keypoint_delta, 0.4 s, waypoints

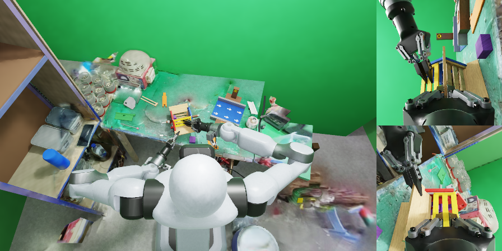R -18 1111 628, -83 36 43, -13 -87 48, 12. L -49 1151 576, 53 -1 85, 1 100 1, 6. Camera 1247, 1 88 48, 100 -1 0

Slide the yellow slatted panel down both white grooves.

R502512493500496503501504499 L500500500500494500500506500
